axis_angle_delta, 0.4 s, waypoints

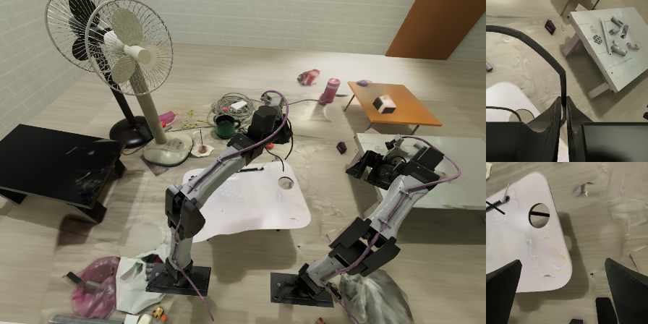R 336 -410 547, 78 18 -59, -6 -93 -36, 87. L 439 -141 639, 76 -62 -20, -49 -74 46, 5. Camera -129 11 1126, 64 2 -77, 7 -100 3

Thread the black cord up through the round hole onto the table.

right position: 0.0 0.0 0.0
left position: 0.8 -2.2 -1.0; rotation: -0.73 0.43 -0.54 2.5; gripper: 0.0
